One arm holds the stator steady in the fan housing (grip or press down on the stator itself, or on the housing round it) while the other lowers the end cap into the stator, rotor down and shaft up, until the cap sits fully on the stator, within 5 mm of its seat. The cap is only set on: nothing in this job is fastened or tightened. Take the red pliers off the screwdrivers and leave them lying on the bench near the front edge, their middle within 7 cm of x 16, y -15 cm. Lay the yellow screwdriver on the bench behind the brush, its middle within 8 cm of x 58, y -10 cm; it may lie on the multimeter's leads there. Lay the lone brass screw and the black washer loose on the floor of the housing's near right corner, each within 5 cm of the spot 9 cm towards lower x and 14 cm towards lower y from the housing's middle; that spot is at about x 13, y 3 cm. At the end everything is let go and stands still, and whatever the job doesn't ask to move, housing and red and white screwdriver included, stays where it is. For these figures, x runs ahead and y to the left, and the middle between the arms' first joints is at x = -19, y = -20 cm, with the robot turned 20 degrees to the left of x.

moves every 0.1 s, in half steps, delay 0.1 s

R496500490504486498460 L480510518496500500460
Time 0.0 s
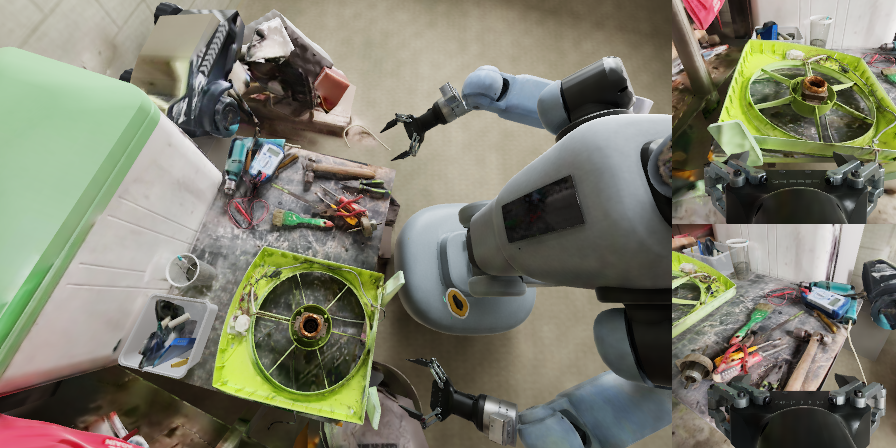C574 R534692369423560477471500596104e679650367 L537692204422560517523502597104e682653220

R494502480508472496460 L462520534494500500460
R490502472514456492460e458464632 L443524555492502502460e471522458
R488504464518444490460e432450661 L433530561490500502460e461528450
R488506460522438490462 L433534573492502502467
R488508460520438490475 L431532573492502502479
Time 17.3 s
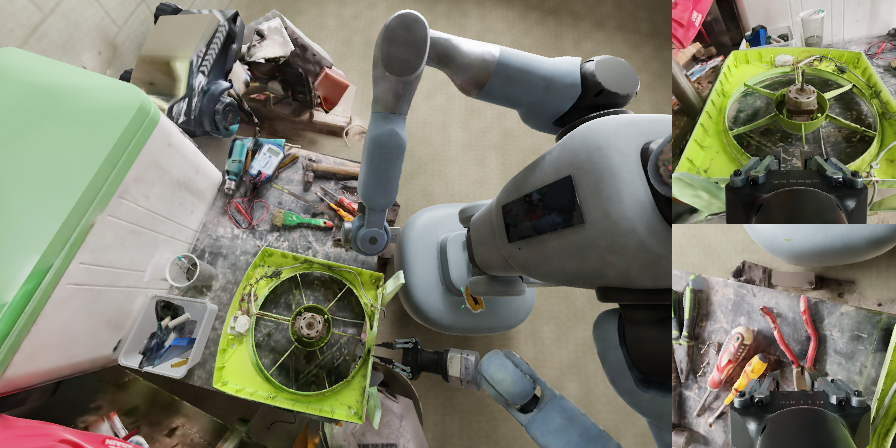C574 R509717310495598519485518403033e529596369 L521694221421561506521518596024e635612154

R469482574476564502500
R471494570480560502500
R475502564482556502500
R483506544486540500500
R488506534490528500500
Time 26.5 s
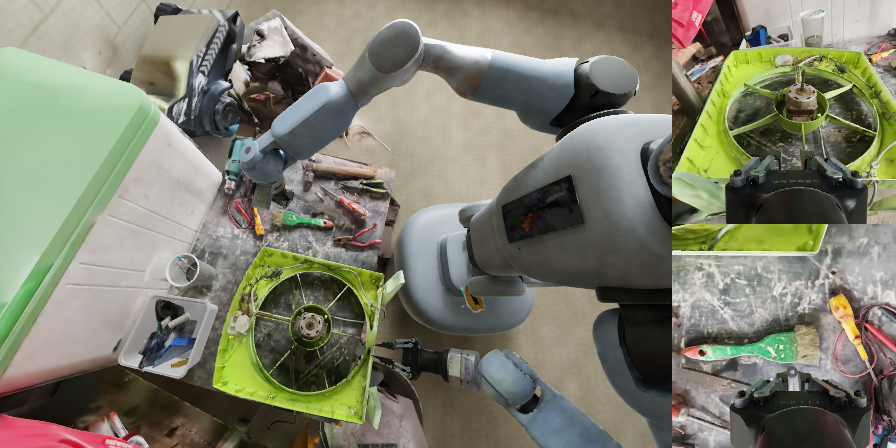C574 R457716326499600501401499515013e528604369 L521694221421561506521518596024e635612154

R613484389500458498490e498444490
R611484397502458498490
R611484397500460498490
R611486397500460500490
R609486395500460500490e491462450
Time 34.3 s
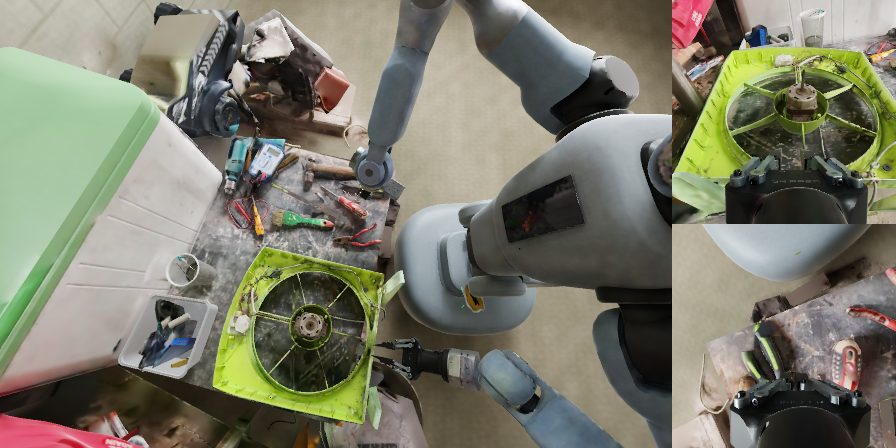C574 R526720343506598519443519420005e539582388 L521694221421561506521518596024e635612154

R489466378492510504496
R488476366490510506496
R486478370490510506496
R488482366490510504496
R486486364492512504496
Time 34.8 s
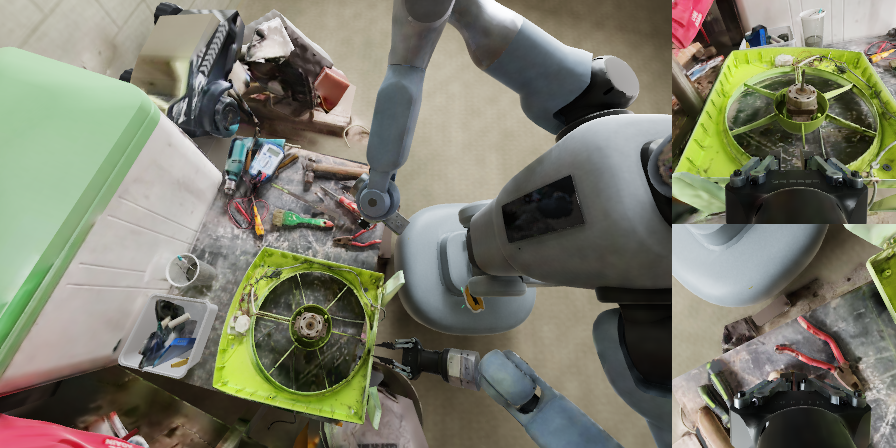C574 R524711312503599512435511425005e532582374 L521694221421561506521518596024e635612154

R484492364492512504496
R484496364490512506496
R484502368490514506496
R486506370490512504496
R487534404492510502496
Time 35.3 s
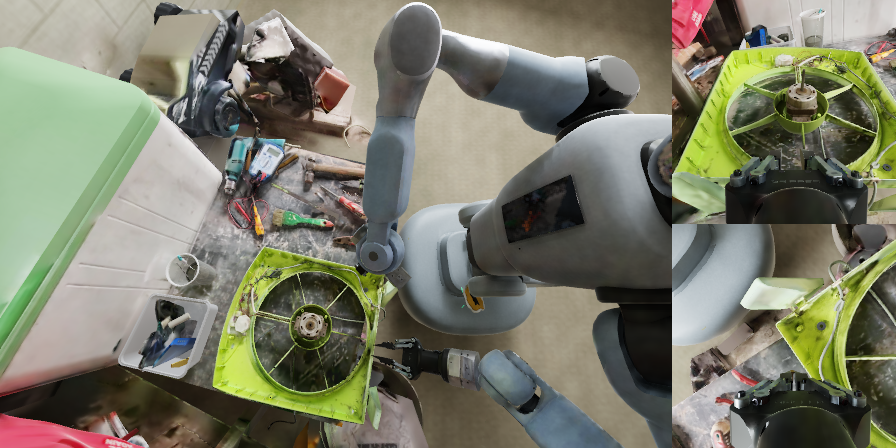C574 R521710273500600503426502433005e525591353 L521694221421561506521518596024e635612154

R489560436496508502496
R496572474
R498570494
R496556506
R500542504
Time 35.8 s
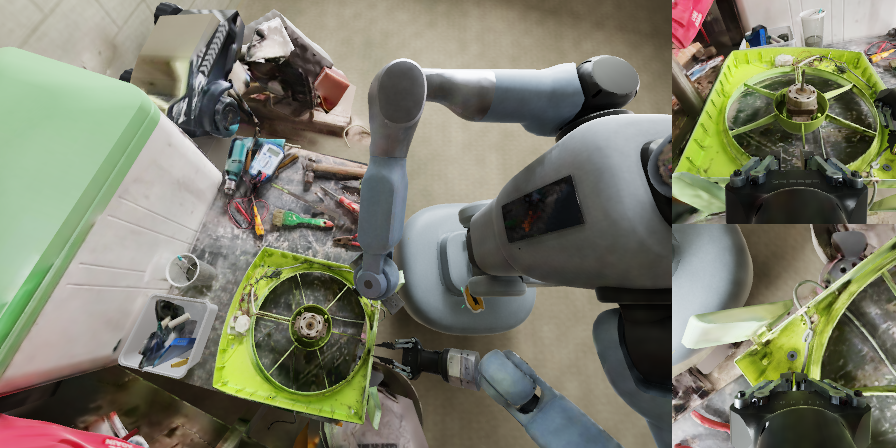C574 R520723265499600501424500435005e523601343 L521694221421561506521518596024e635612154

R498522502500500500514
R500510502500500500512
R498504502500500500509
hold
hold
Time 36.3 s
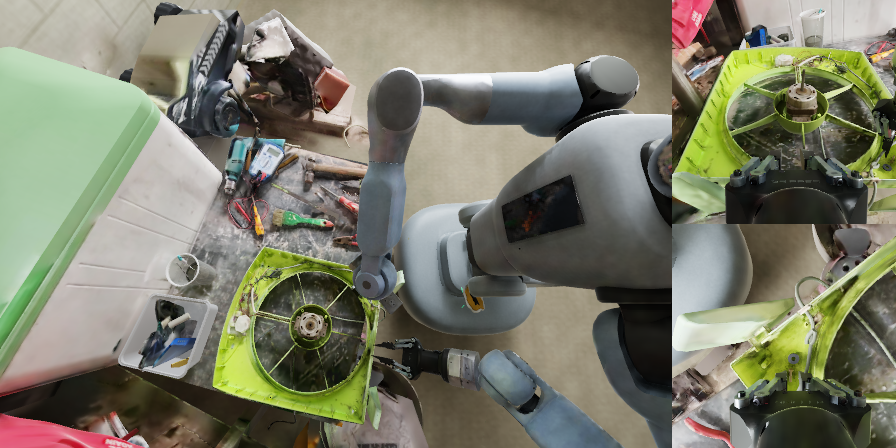C574 R520727265499600501424500435016e524603342 L521694221421561506521518596024e635612154

R498502502
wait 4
R500472500
R500442500
R498408500
R498392502
R498392514
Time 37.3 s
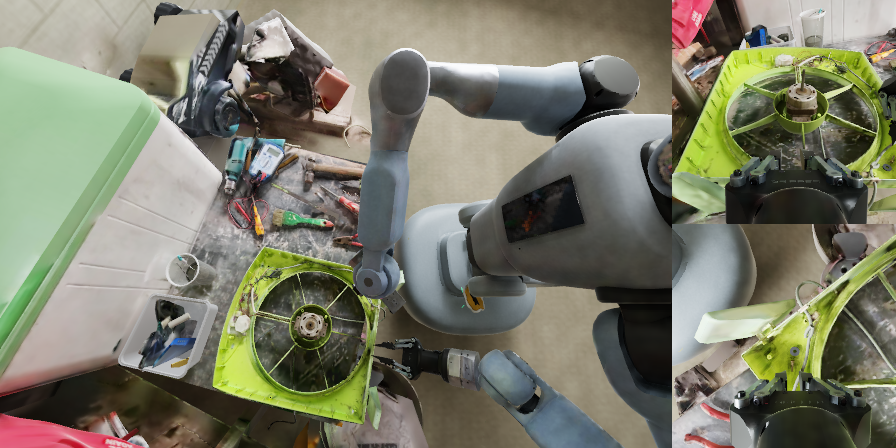C574 R520714266500600501424501435016e524596345 L521694221421561506521518596024e635612154

R498398526
R500424528
R500444518
R504472510e510464508
R500488500e506476498
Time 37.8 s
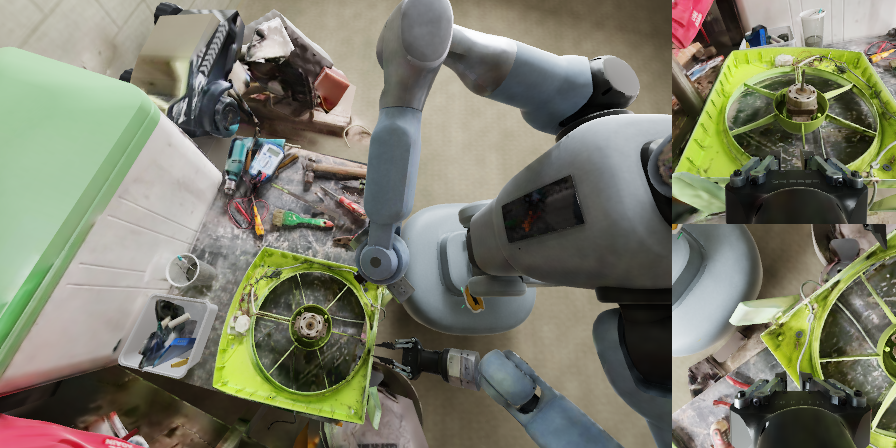C574 R520695272500600500424500435016e527582353 L521694221421561506521518596024e635612154

hold
hold
hold
hold
hold
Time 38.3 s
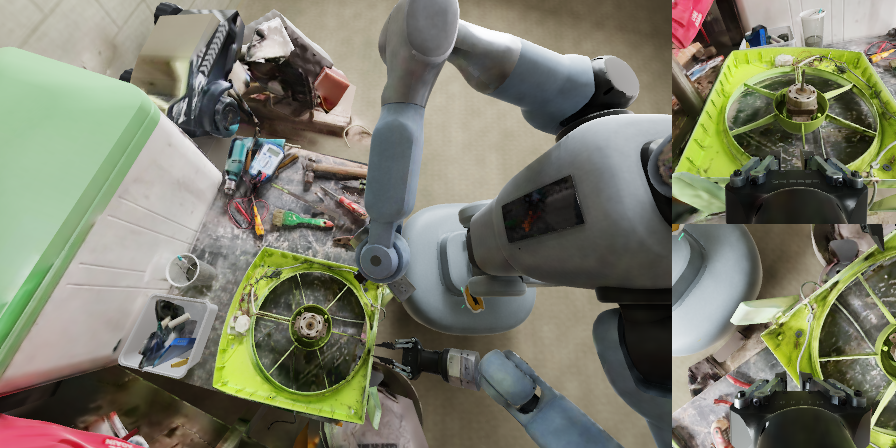C574 R520695272500600501424500435016e527580353 L521694221421561506521518596024e635612154

hold
hold
hold
hold
hold
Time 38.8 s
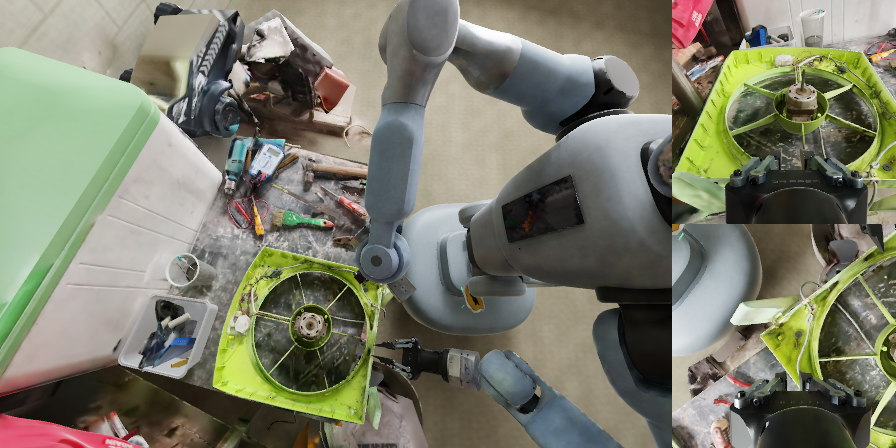C574 R520695272499600501424500435016e527580353 L521694221421561506521518596024e635612154

hold
hold
hold
hold
hold
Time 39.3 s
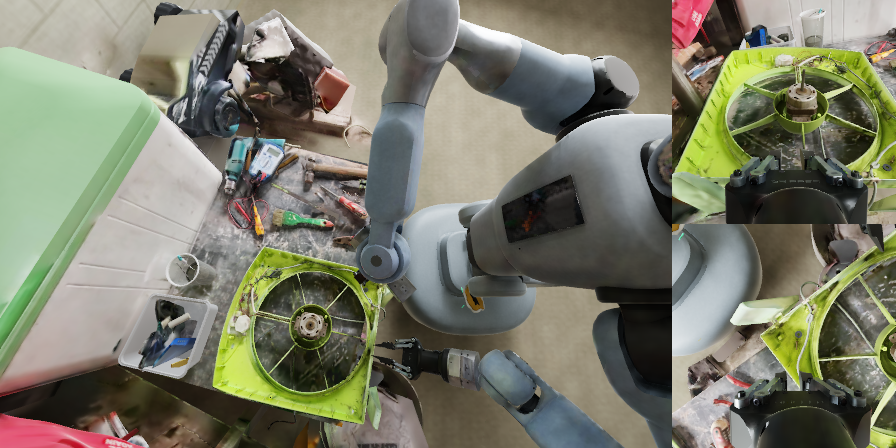C574 R520695272499600501424500435016e527580353 L521694221421561506521518596024e635612154

done
